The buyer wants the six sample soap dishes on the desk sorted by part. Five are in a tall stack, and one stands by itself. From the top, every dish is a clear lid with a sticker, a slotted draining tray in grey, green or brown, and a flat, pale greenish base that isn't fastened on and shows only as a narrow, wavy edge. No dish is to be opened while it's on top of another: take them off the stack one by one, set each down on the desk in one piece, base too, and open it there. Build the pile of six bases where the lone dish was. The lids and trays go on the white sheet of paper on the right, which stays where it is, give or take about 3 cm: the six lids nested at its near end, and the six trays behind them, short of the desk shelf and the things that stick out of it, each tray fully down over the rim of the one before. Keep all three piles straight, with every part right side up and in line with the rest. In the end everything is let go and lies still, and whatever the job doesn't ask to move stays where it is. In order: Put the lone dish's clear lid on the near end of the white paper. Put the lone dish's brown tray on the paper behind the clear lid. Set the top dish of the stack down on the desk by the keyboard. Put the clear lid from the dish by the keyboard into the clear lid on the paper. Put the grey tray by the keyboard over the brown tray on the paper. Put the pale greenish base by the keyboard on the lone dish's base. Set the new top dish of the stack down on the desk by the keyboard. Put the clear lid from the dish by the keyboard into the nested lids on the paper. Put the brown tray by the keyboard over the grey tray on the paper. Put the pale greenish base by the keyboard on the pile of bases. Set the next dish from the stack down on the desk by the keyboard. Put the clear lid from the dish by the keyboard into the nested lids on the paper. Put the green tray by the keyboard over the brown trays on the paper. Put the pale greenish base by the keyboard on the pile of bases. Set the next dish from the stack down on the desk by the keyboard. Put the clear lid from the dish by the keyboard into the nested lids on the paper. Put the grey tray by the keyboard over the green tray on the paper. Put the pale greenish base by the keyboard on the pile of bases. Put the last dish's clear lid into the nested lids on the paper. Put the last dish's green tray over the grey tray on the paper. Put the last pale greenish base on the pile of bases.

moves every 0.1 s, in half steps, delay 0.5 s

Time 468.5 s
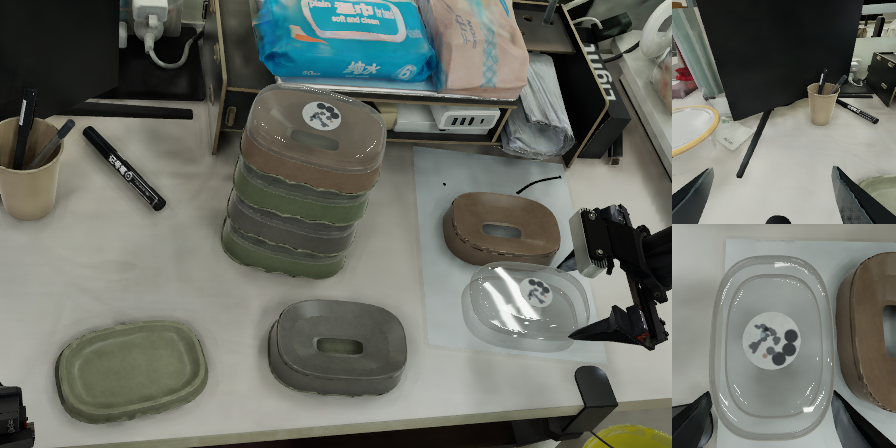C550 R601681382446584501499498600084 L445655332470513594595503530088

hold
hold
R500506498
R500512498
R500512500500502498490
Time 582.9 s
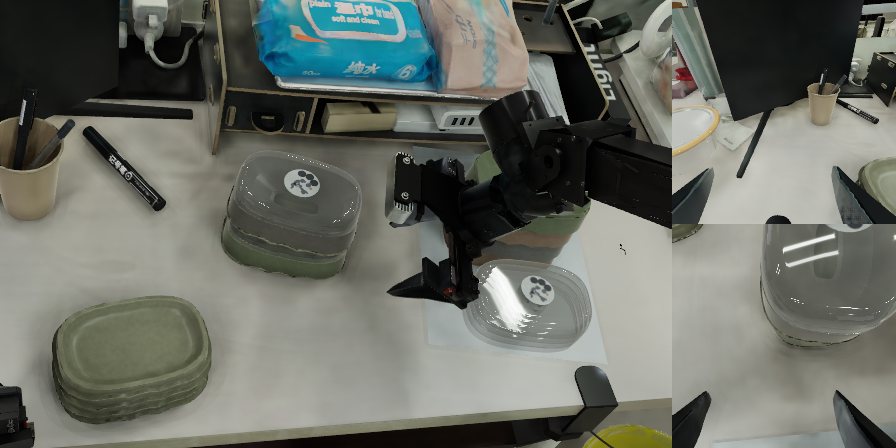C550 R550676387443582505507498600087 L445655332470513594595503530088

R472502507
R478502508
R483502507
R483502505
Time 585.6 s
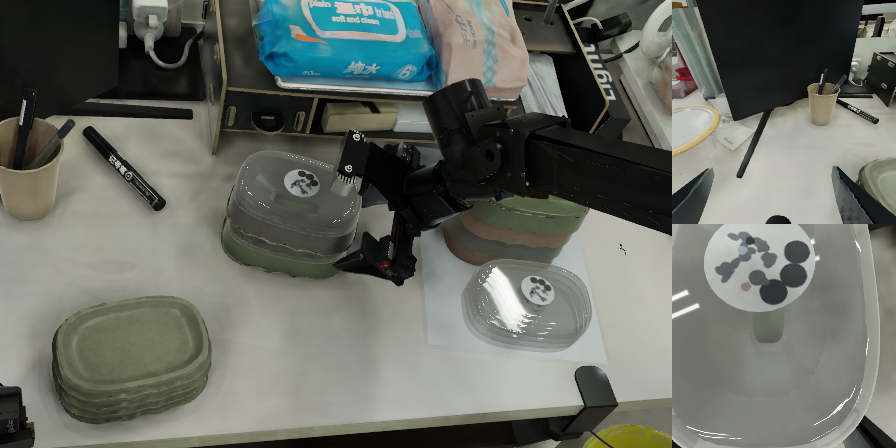C550 R537681395443581510518500598087 L445655332470513594595503530088

R502500500500500500491
R502500500500500500491
R502500500500500500491
R502494500
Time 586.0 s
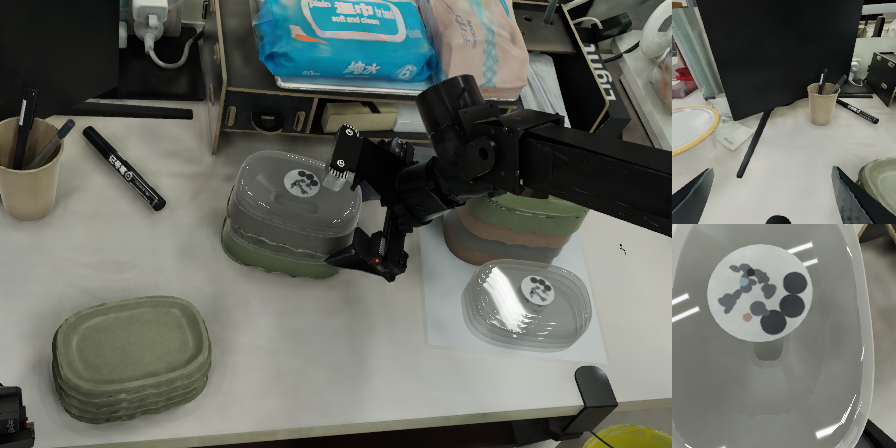C550 R535680396442581511519500598086 L445655332470513594595503530088

R502488500
R502480498
R500472500
R500474502
R497480504
R496486501
R496486501
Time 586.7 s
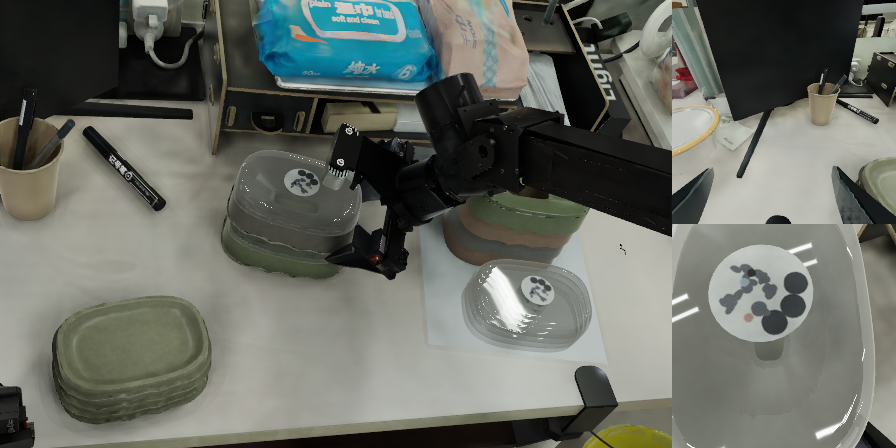C550 R536680396443582511519500598084 L445655332470513594595503530088

R496486501
R496486501
R496490501
R496494501
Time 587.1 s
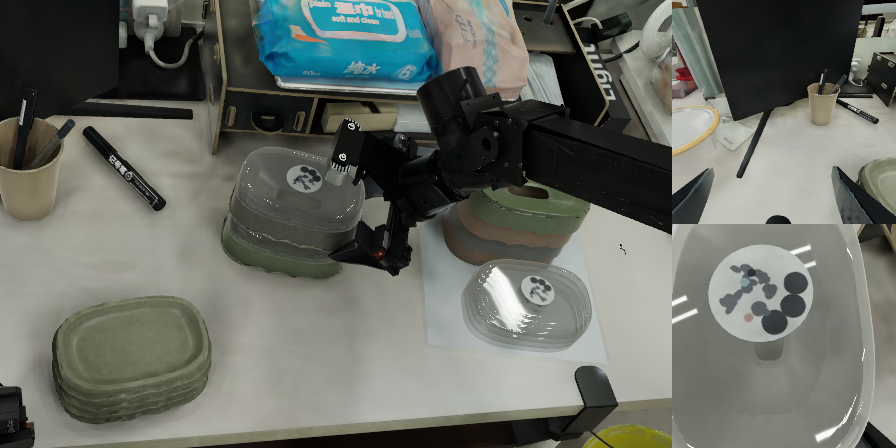C550 R536678396444582511519500598084 L445655332470513594595503530088

R498494502
R498496502
hold
hold
hold
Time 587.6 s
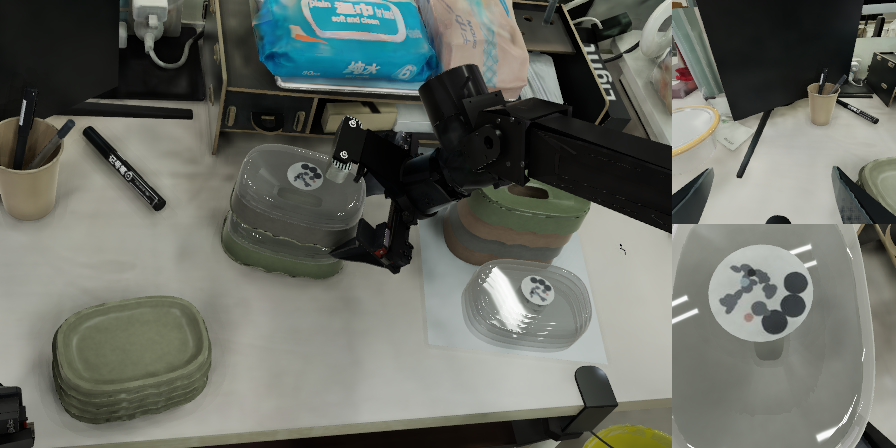C550 R536677396443582511519500598084 L445655332470513594595503530088

hold
R504492490500498500490
R509486481500496498490
R520492455499492496490
R530504432497486493490
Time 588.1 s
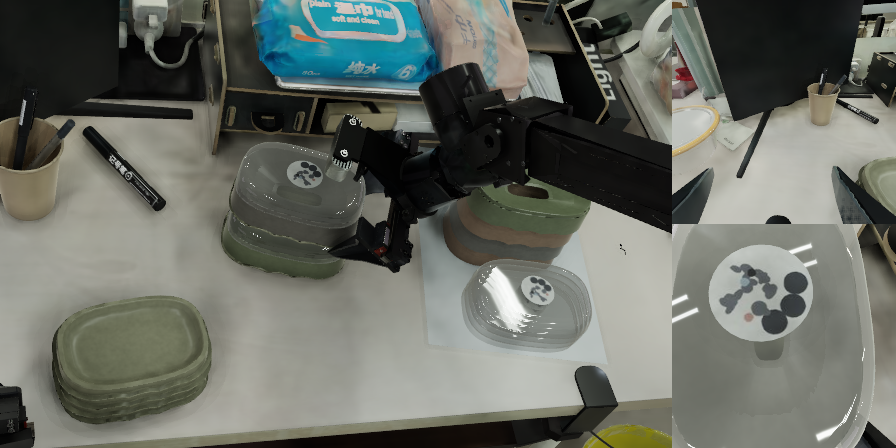C550 R536677396443581511519500598084 L445655332470513594595503530088

R524508445497488493490
R524506445499488496490
R529508436499486494490
R533510426499484494490
R533512425499484494490
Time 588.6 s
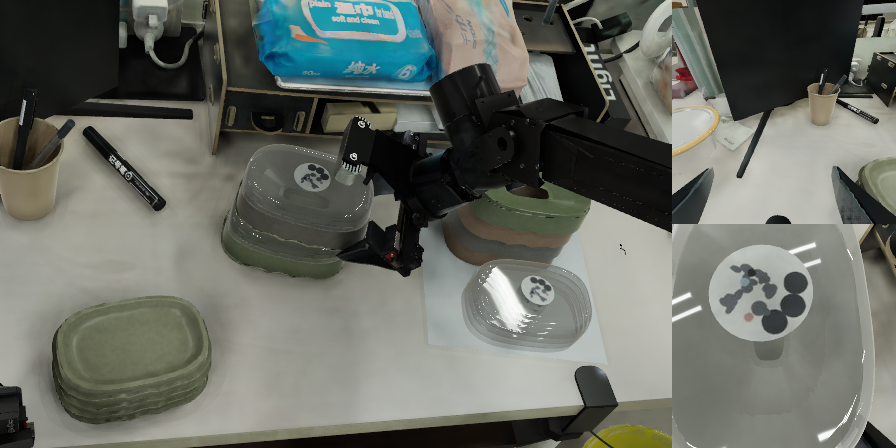C550 R538674391443581510516499599084 L445655332470513594595503530088

R533518425497484493490
R527516438497486493490
R521536449499488496490
R520554453499490496490
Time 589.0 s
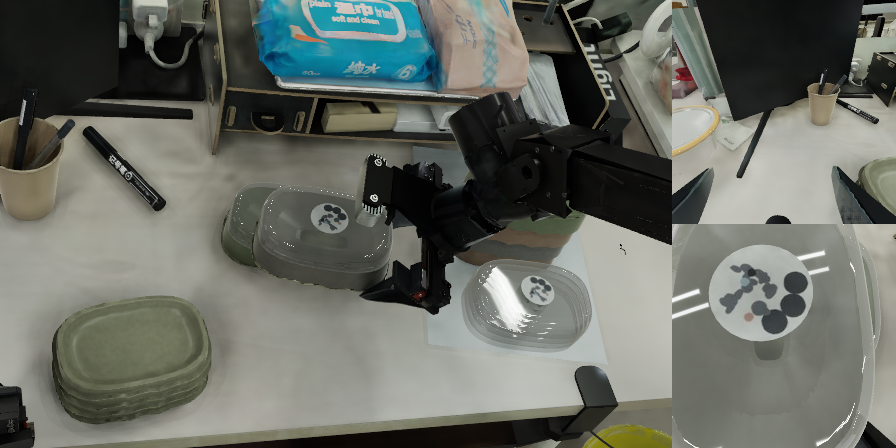C550 R543674380445583506509499600084 L445655332470513594595503530088

R514566468499494496490
R506560487
R500546498
R503534496
